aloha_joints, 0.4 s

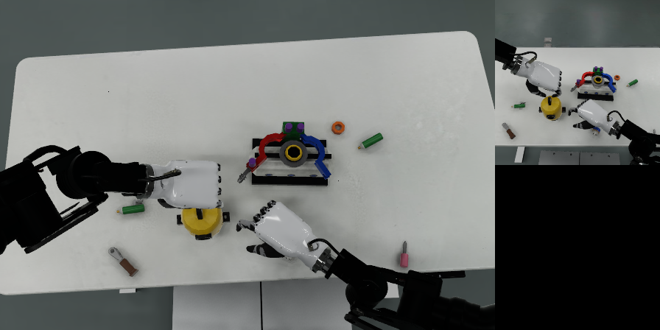R joints 27 -21 13 96 -127 -19 -12, 284 34 60, -17 80 -57, 77 47 43, 38, tips -42 121 189, -44 177 205, -49 122 152, -69 128 142, -89 134 133. L joints -102 42 30 -94 104 0 -35, 331 118 157, -19 -3 -98, 2 -100 3, 20, tips 37 100 198, 41 157 210, 44 111 155, 65 115 148, 87 119 142. Camera 158 27 959, 30 0 -95, 0 -100 0
[-1.780, 0.738, 0.515, -1.641, 1.821, -0.003, -0.604, 0.20, 0.037, 0.100, 0.198, 0.041, 0.157, 0.210, 0.044, 0.111, 0.155, 0.065, 0.115, 0.148, 0.087, 0.119, 0.142, 0.465, -0.358, 0.223, 1.673, -2.219, -0.336, -0.217, 0.40, -0.042, 0.121, 0.189, -0.044, 0.177, 0.205, -0.049, 0.122, 0.152, -0.069, 0.128, 0.142, -0.089, 0.134, 0.133]

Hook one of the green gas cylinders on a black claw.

[-1.828, 0.786, 0.566, -1.654, 1.759, 0.002, -0.613, 0.26, 0.037, 0.101, 0.197, 0.041, 0.156, 0.210, 0.044, 0.111, 0.155, 0.065, 0.115, 0.148, 0.087, 0.119, 0.142, 0.506, -0.436, 0.253, 1.788, -2.193, -0.251, -0.268, 0.38, -0.042, 0.121, 0.189, -0.044, 0.177, 0.205, -0.049, 0.122, 0.151, -0.069, 0.128, 0.142, -0.089, 0.134, 0.133]
